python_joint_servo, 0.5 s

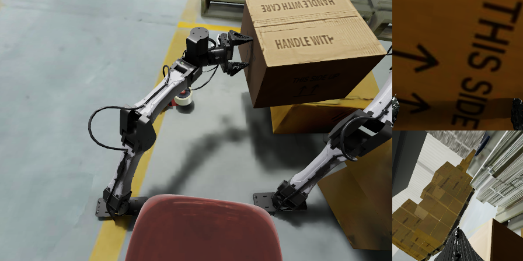R joints -44 122 138 6 -57 75, 485 -571 544, 94 26 20, 31 -49 -82, 0. L joints -37 135 134 0 44 -100, 446 -175 367, 15 -99 -2, 19 1 98, 94. Camera -120 11 881, 46 0 -89, -3 -100 -1
right.servo_j([-0.760, 2.121, 2.401, 0.106, -1.000, 1.310])
right.gripper.move(0.000)
left.servo_j([-0.649, 2.353, 2.335, -0.005, 0.763, -1.744])
left.gripper.move(0.094)

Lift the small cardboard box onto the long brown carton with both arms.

right.servo_j([-0.741, 1.916, 2.505, -0.394, -0.927, 0.998])
left.servo_j([-0.760, 2.337, 2.312, 0.011, 0.555, -1.737])
